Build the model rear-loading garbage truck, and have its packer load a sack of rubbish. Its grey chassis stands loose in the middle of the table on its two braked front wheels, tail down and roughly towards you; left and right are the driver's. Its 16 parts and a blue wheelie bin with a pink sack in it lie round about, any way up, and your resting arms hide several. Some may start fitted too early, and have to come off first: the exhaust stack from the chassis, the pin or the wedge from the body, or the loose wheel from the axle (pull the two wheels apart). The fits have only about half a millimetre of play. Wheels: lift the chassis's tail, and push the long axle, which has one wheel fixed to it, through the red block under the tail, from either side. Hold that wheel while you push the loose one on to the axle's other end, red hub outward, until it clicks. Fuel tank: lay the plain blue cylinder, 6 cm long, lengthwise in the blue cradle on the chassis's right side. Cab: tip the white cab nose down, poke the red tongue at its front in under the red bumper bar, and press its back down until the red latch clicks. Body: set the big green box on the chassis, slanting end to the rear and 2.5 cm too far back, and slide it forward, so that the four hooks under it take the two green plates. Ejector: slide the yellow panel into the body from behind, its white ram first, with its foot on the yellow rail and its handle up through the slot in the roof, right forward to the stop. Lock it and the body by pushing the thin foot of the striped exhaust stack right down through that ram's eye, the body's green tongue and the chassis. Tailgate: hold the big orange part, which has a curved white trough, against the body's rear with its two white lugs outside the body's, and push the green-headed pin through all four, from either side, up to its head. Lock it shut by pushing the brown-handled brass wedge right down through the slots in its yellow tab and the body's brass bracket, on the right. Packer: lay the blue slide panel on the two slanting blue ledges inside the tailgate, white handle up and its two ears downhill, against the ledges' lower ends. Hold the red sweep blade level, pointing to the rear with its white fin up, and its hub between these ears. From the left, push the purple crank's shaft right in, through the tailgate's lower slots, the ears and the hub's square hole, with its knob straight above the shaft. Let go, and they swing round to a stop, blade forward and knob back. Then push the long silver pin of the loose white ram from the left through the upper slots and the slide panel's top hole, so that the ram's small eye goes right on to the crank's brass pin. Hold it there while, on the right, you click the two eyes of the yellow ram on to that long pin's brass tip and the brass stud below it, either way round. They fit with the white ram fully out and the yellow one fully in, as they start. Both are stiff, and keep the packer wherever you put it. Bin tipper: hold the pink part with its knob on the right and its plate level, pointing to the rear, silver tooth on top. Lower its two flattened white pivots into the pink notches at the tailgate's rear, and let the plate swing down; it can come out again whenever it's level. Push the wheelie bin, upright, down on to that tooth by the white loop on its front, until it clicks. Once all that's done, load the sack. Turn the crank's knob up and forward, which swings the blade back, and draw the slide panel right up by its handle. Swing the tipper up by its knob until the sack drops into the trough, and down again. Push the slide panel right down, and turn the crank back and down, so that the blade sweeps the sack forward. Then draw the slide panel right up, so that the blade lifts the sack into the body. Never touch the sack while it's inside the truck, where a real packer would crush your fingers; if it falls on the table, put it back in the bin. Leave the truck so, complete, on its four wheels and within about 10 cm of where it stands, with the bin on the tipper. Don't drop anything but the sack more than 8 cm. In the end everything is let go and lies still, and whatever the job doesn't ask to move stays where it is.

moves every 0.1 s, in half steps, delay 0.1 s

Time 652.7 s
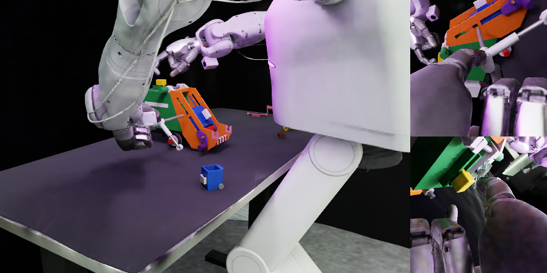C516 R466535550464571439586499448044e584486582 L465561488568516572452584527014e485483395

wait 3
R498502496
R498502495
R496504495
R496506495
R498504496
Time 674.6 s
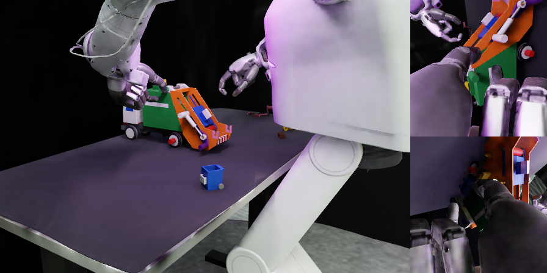C516 R520553567463585463565495424034e629480585 L467543498578544545438567541025e483474399

R522508506501504497500
R522508506504504498500
R523508507504504498500
R526510508501504497500
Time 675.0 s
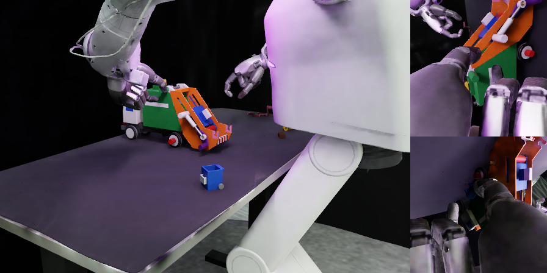C516 R525555568463586465562495422034e633479584 L467543498578544545438567541025e483474399

R526510508501506497500
R526508508501506497500
R526508508503504497500
R526510508503504497500
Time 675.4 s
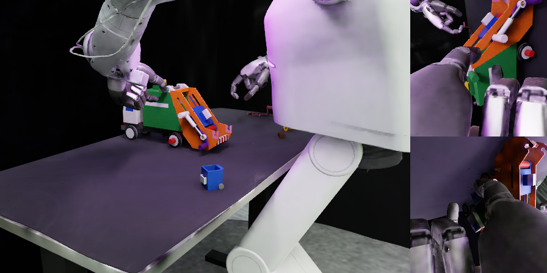C516 R530557570464588468560495420034e636478582 L467543498578544545438567541025e483474399

R523508507
R523508507502504499500
R523510507502506499500
R526510508501506497500
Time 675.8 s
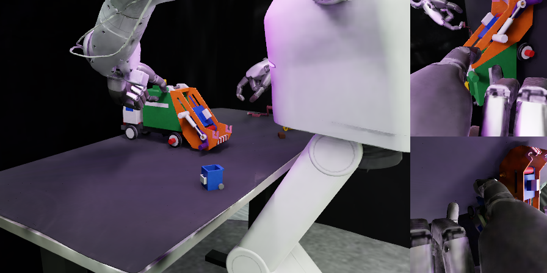C516 R535559571464588470557495418034e639477581 L467543498578544545438567541025e483474399

R526508508503504497500
R526510508503504497500
R526510508501504497500
R526510508501504497500
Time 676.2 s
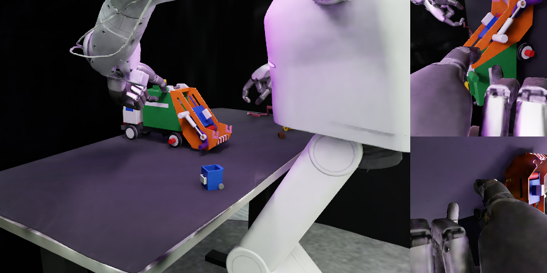C516 R540561573466590472554495416034e642476580 L467543498578544545438567541025e483474399

R522508506502504499500
R522508506504504498500
R525508507503504497500
R526508508501506497500
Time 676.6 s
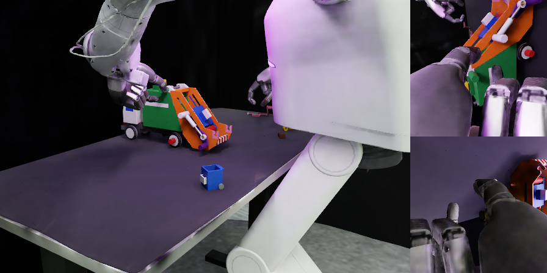C516 R545563574466591475552495415034e645475578 L467543498578544545438567541025e483474399

R526510508501506497500
R526510508503504497500
R526510508504504498500
R526510508502504499500
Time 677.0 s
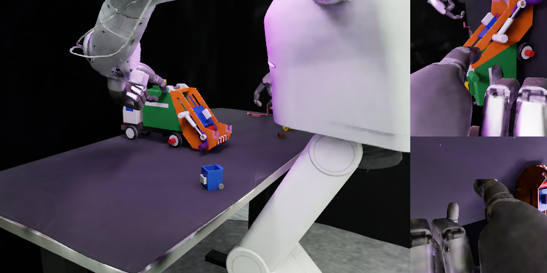C516 R551565576467592477549496413034e648474577 L467543498578544545438567541025e483474399

R522508506501504497500
R520506506501504497500
R523508507501504497500
R526510508503504497500
